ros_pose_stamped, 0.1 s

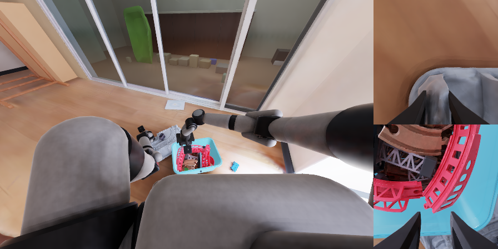R 433 73 195, -3 4 -100, -16 99 4, 29. L 572 371 72, 55 20 -81, 53 -84 15, 20. Base. Camera 62 58 772, 70 0 -72, 0 -100 -1
right_pose: {position: {x: 0.4327, y: 0.0732, z: 0.1953}, orientation: {x: 0.080, y: -0.996, z: -0.021, w: 0.014}}
right_gripper: {position: 0.0291}
left_pose: {position: {x: 0.5725, y: 0.3708, z: 0.0716}, orientation: {x: -0.908, y: -0.286, z: -0.305, w: 0.013}}
left_gripper: {position: 0.0201}
base: {forward: 0.0000, left: 0.0000, turn_left: 0.000}

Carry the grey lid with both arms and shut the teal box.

right_pose: {position: {x: 0.4206, y: 0.0598, z: 0.2100}, orientation: {x: 0.078, y: -0.995, z: -0.028, w: 0.047}}
right_gripper: {position: 0.0363}
left_pose: {position: {x: 0.5724, y: 0.3709, z: 0.0716}, orientation: {x: -0.908, y: -0.286, z: -0.306, w: 0.013}}
left_gripper: {position: 0.0000}
